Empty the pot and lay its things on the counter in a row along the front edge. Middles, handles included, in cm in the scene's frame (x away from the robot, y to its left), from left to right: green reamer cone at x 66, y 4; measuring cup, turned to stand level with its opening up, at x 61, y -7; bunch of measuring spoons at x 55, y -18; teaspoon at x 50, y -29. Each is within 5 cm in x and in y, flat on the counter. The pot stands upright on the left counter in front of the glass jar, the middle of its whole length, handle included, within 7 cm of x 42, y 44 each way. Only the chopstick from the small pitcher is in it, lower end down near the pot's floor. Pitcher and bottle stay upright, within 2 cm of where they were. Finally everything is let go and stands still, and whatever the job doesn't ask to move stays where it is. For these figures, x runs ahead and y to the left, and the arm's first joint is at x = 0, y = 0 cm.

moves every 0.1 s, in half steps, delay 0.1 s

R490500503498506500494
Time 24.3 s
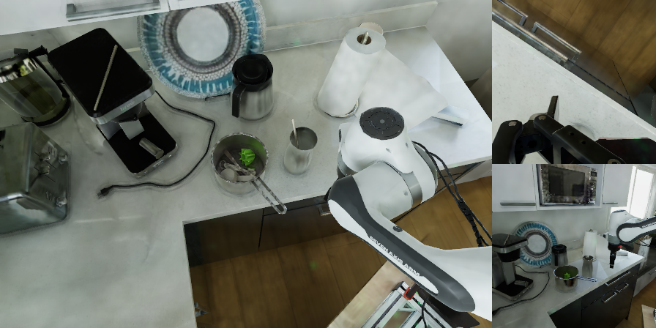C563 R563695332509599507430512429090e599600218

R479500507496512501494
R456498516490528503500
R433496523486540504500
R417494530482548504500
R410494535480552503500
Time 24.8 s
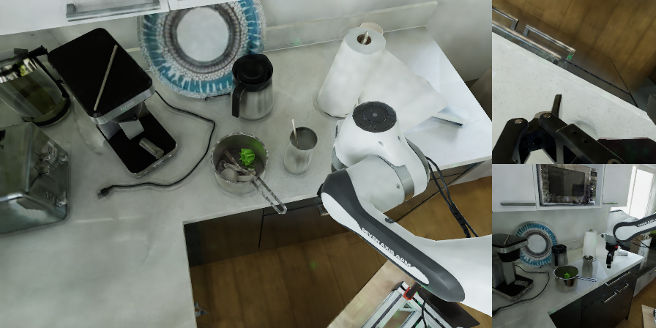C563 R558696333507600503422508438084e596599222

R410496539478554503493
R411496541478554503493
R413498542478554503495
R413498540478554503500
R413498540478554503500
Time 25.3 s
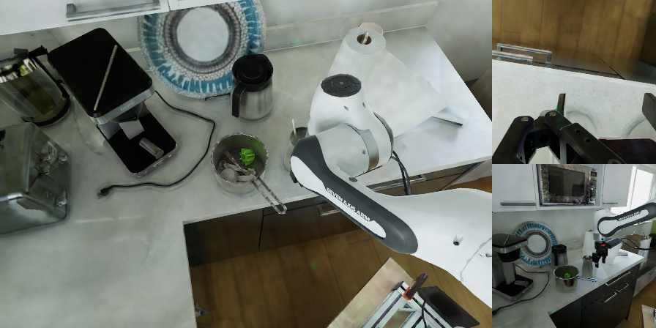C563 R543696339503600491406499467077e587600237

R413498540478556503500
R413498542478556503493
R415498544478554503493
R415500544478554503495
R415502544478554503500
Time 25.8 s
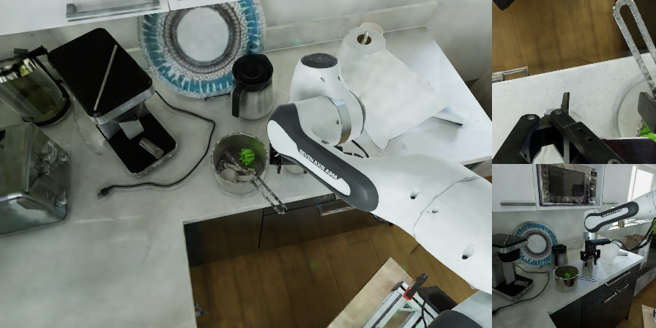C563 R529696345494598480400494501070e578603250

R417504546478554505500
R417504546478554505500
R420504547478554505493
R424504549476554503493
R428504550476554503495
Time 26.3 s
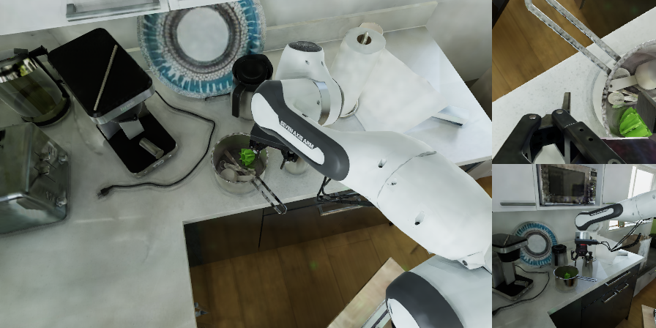C563 R514698352482595473406492534066e571609262

R434504549478550503500
R449504539482538502500
R458502534484532502500
R464500529486530502500
R469498524488526502500
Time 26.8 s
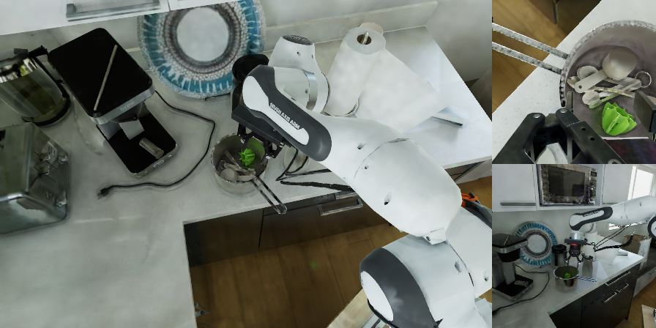C563 R503700359472591470419494558063e566615270

R473496522488524502500
R476496517490520503500
R484496514492514503500
R486496512492512501500
R486496514492514501500
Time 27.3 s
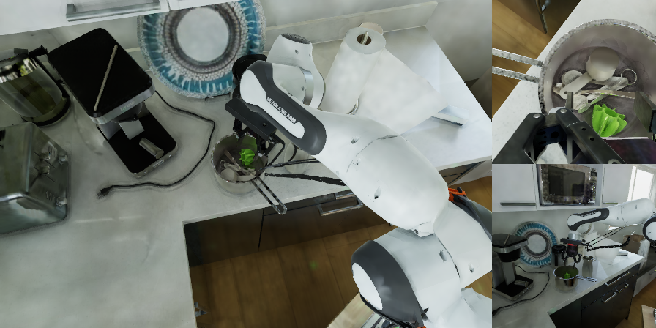C563 R499701362468590470426496567063e565618273

R484496514492516501500
R484496512492514501500
R489496510494510501500
R493496507494506503500
R497496505496504503500
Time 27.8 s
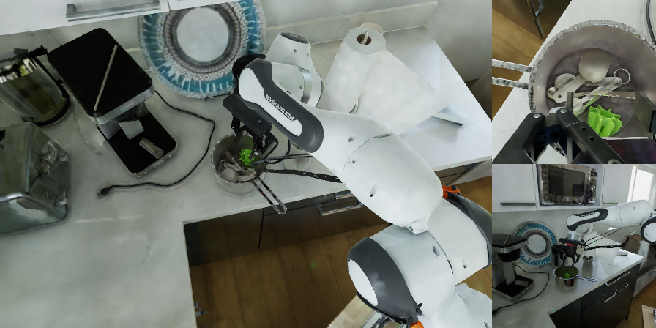C563 R496701363466589470431497572063e564619275

R499494504
R499494504
R499494504
R498496502
hold
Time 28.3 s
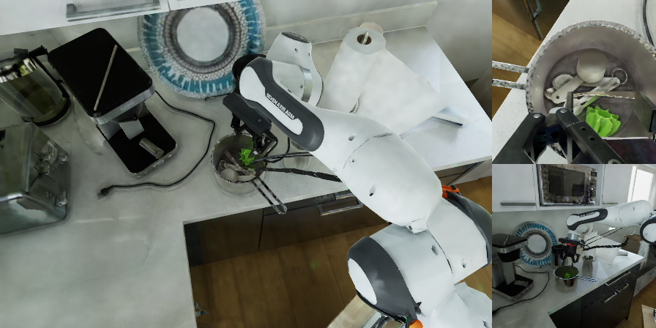C563 R496701364464589470431497573063e564620275

hold
hold
hold
hold
hold
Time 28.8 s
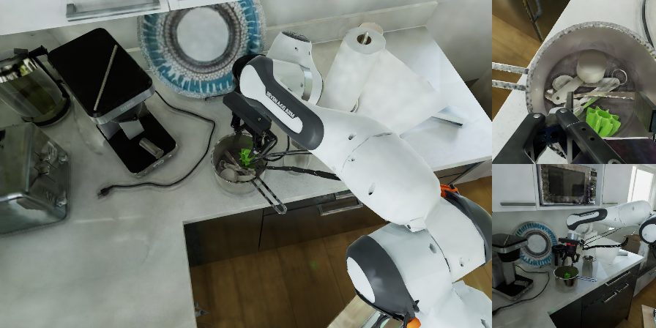C563 R496701364464588470432498573063e564620276

hold
R497504496
R495510495
R486526486
R479542479
R470562470
R463576465502500500500
R460584461
R462588461
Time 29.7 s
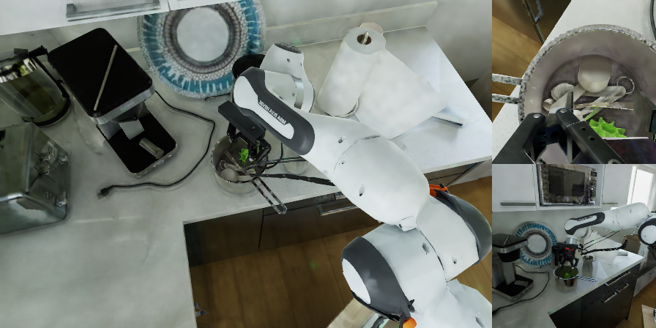C563 R492709361465588468432499573063e562621276

R467578466
R474570469
R478554475
R483544478
R488534484
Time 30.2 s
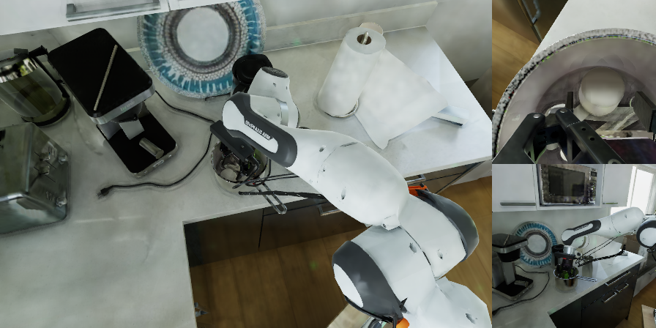C563 R486722356465588468432500574063e559623276

R490528485
R490522487
R490520487
R492518489
R492516489
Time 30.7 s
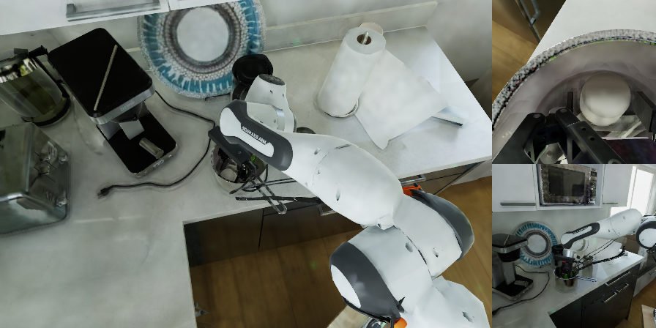C563 R485726354465588468433501574063e558624276

R495514491504496501460
R495510491504496501460
R497506494505496503460
R499500496505498503460
R499500496505498503460
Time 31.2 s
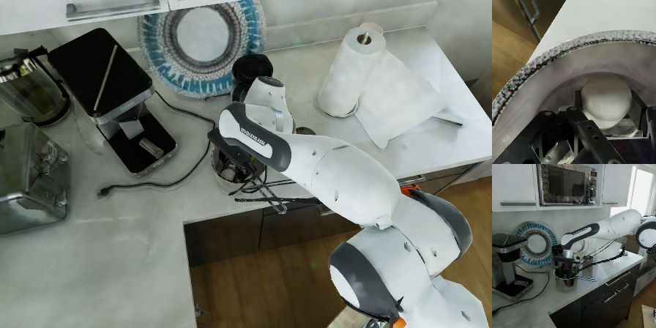C563 R485727354465588467433501574048e558624276

R499500496505496503460
R502492498505496503460
R506482497505496503490
R510460501505496503490
R516440502504496501490
R518408502
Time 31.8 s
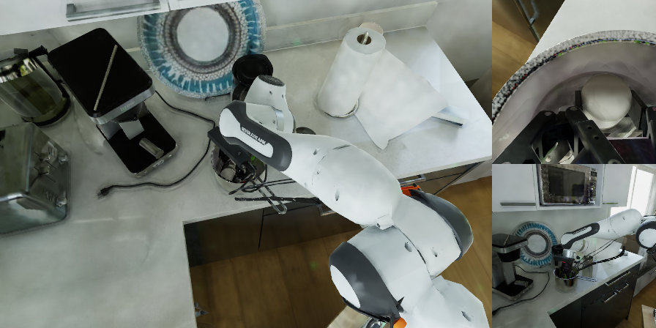C563 R485725355465588468433500574048e558623276

R518384502
R518366500
R518360500
R518370500503498495490
R516386502503498495490
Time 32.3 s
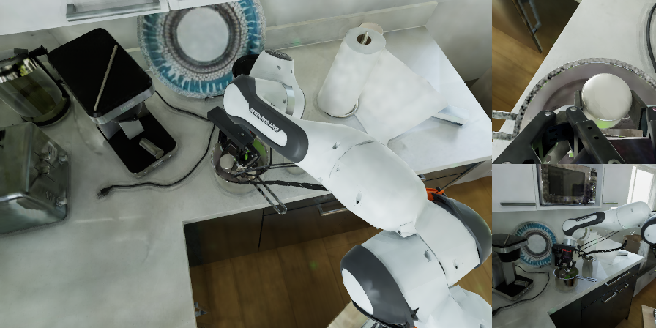C563 R485704356463587468432498574048e561620273

R516418502503498495490
R514446502503498494490
R514474500503500494490
R512490498503500494490
R512498498503498494490
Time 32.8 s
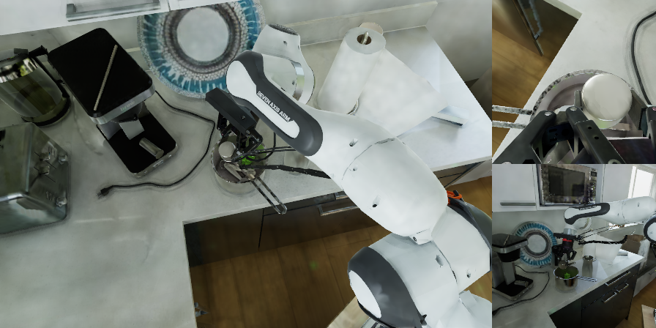C563 R486690357462587468432498574048e563618272

R514500498503498494490
R512500498503498495490
R510498497
R506498497
R503496495
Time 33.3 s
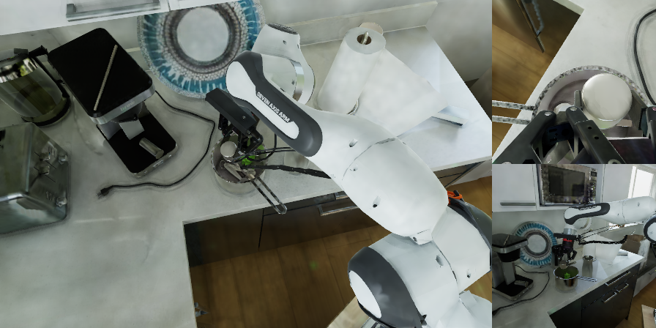C563 R487690357464588468432499573048e563618272

R501498496
R499500494
R499502494
R499504494
R499504496
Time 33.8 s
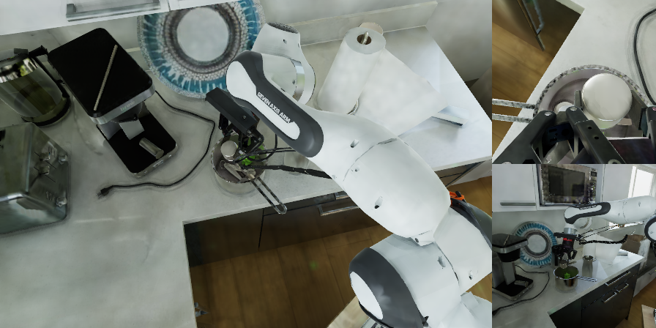C563 R488690357465588469432498573048e563617271

hold
hold
hold
hold
R499500504
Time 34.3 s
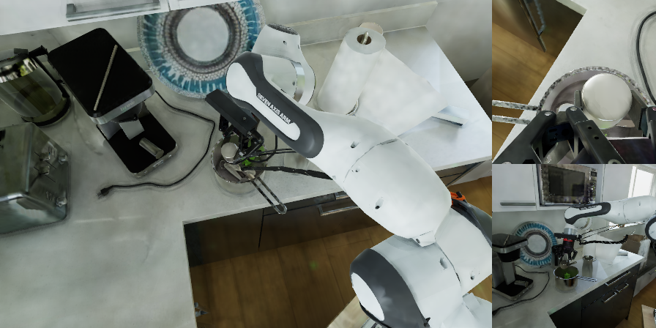C563 R488690356465588468432499573048e564617271

hold
hold
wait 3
R506500497502500498490
R512500496
R529500488507500495490
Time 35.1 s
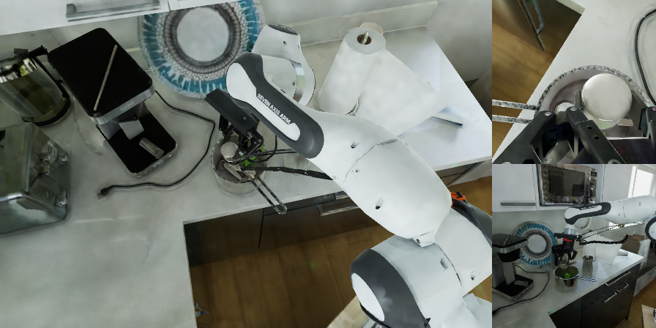C563 R488690356465588469432498573048e564616270

R544500480511502492490
R564500469516502488490
R579498459520502487490
R588498450524502485490
R594498447524504485490
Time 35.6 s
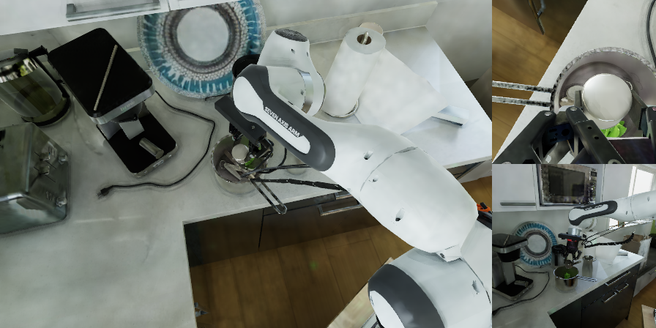C563 R497691355470593478432496574048e568611263

R597500444524504485490
R600500446524504485490
R600502452524504485490
R601504456524506485490
R600504462526506484490
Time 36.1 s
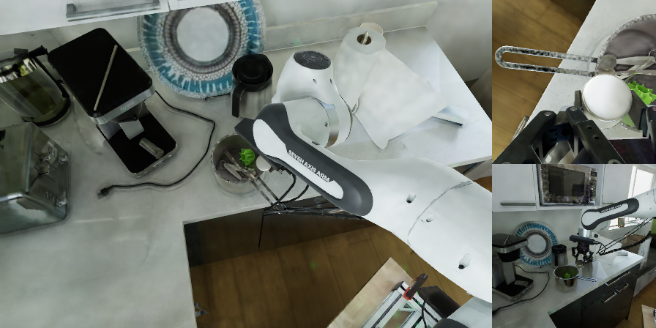C563 R514691347481598493433492573048e579602247

R601506468526506484490
R599506474526506486490
R600508482526506486490
R604508492528506484490
R605510500528506484490
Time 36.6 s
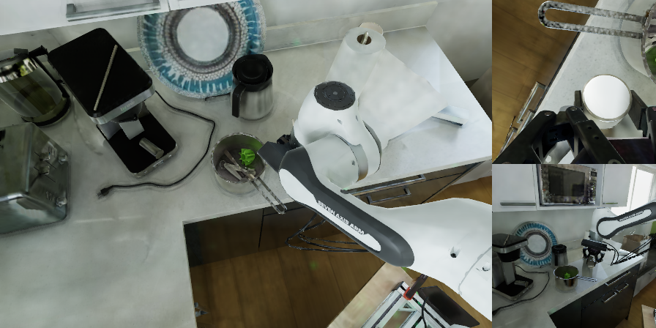C563 R532693343492599511433487573048e589599233

R602510508528506484490
R599510515528506484490
R596512521528506484490
R593512528528506484490
R589514534526506484490
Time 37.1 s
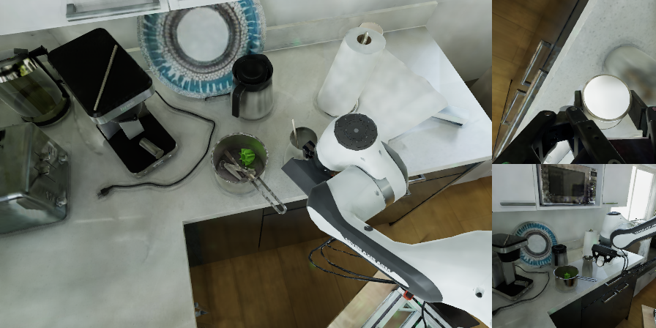C563 R550696346504596529433481572048e594599223

R588514540526506484490
R587514547526506484490
R588514551526506484490
R586516553526506484490
R586518555526506484490
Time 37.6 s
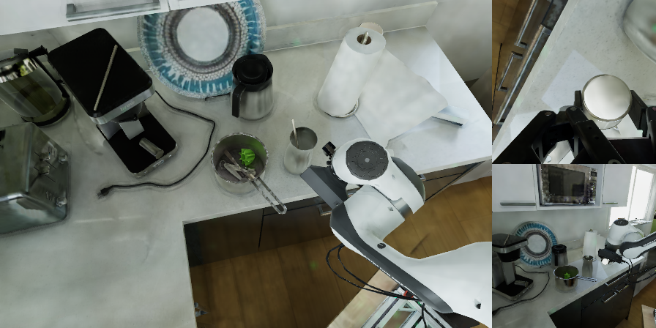C563 R566699352515588545432476569048e594599221

R585522559524508485490
R583524563524508485490
R582528565522508485490
R580532570522506485490
R575540574520506487490
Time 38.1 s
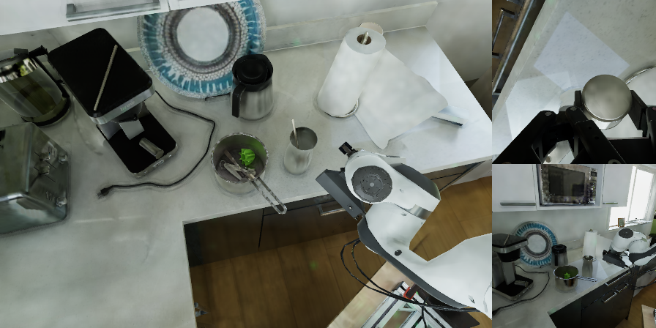C563 R581703359526577559430473566048e590599225

R570544581521506489490
R560554587517506492490
R552560588515506492490
R537546578511506494490
R528544575510504497490
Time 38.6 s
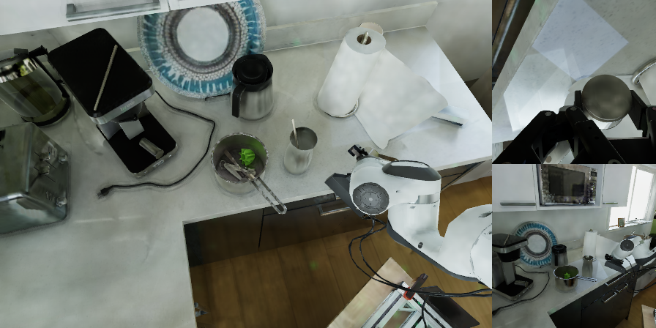C563 R592713366532568566429471564048e589600238

R526540569508504497490
R527536567507506495490
R526526559507506495490
R524524555505506495490
R521520552505504495490
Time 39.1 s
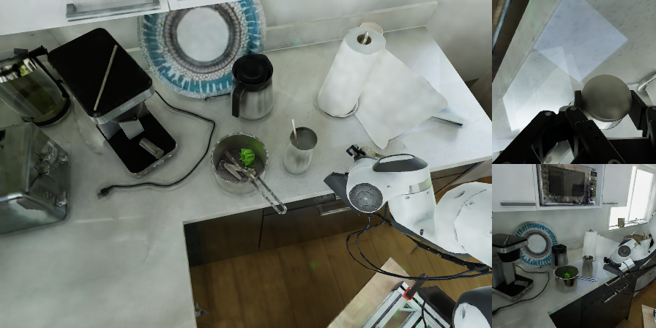C563 R594721372532567567430469564048e589602249

R521518550505504495490
R520512546505504495490
R520512544505504495490
R518510544505504495490
R518508544505504495490
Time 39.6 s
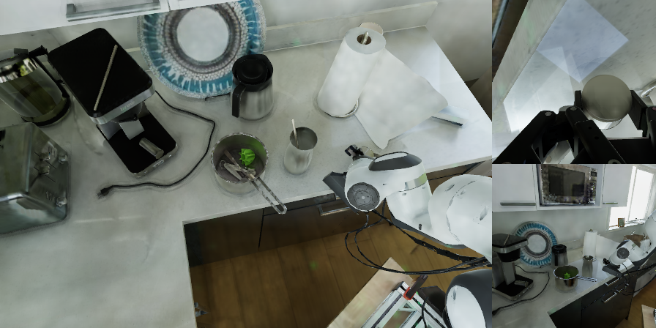C563 R594725374532567567430469564048e589603253

R518508542505504495490
R520508542505504495490
R520504540505504495534
R519500538505504495534
R519496536505504495534
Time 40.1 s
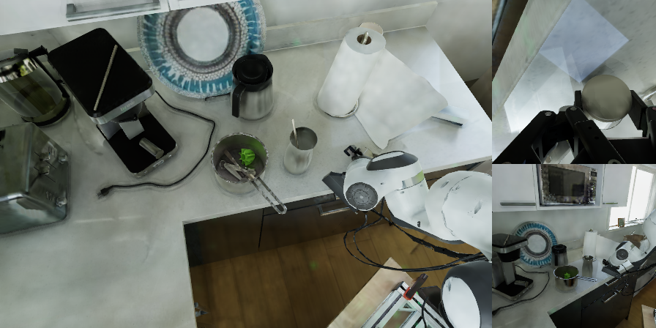C563 R595727375532567567430469564052e589604256

R519496536505504495526
R519496534505504495518
R514498528503502495509
R509502519
R506504511
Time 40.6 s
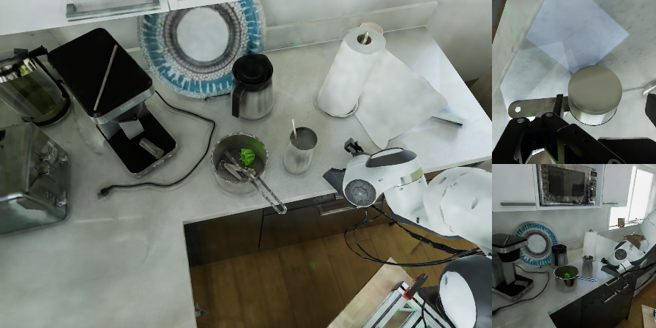C563 R596727378534565568430469564082e589605258

R503502504
hold
R501498496
R501496496
R501496496
R501496496
R501496496
R501496496
R499496496
R499496496
R497496496
R497498496
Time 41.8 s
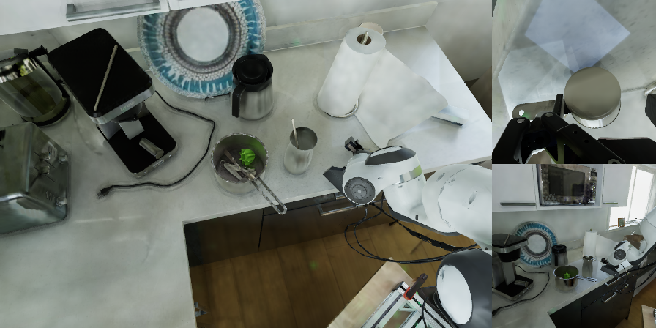C563 R597727380535564568430470564082e589606259

R497498494
R497500494
R499500494
hold
hold
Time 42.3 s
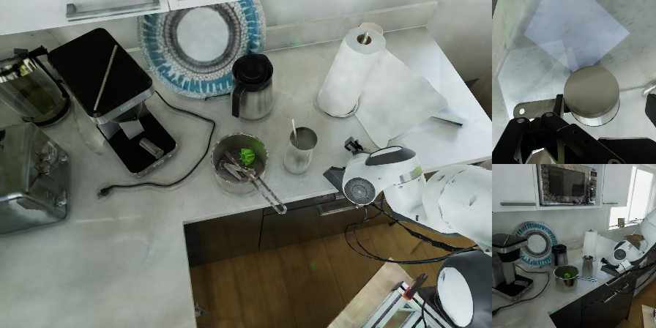C563 R597727379535564568430470564082e589605259

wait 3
R498496488
R499490476
R495464460
R493438447498496500500
R484408440496490499500
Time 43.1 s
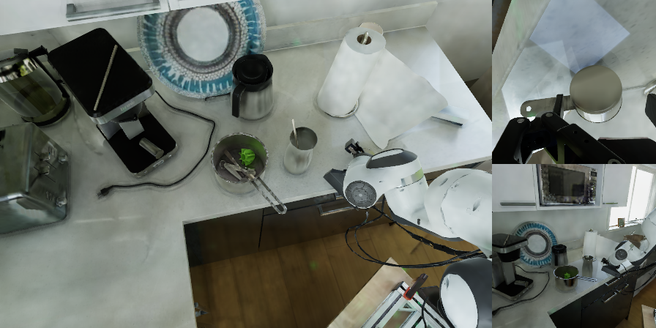C563 R596725377534564568430470564082e589604255

R477388435494486497500
R465394434491482495500
R455408436489478493500
R443432437487472492487
R433450441484468490487
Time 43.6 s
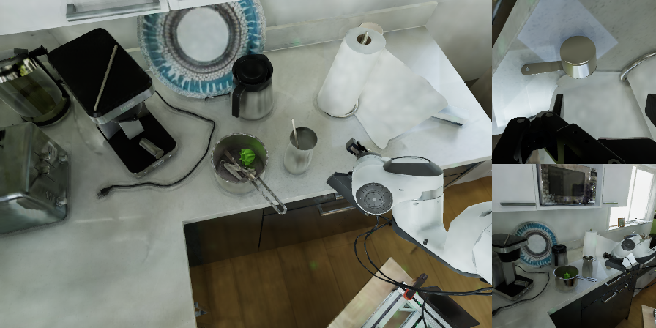C563 R590708367528567569423473557080e589599235

R426466446482466488490
R422474448480464489500
R420478450480462489490
R421478452481462491490
R421478454483462490493
